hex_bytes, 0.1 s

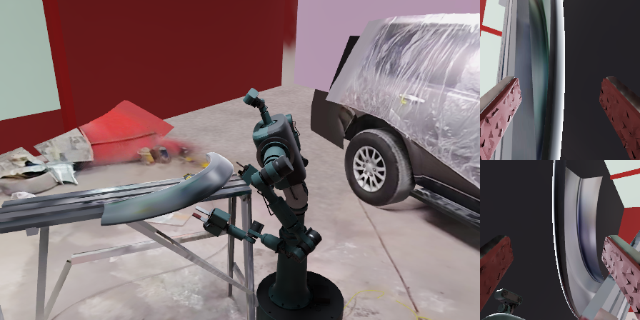R -29 832 2136, -71 -68 -19, -58 72 -38, 57. L -198 796 1483, -88 -44 15, 33 -83 -46, 49. Base. Head -4 55. Camera 1706, 0 34 94, 100 0 0

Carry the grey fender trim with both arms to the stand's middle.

80480282580980080359C7F67F48098097F57FF6E1800800800800800
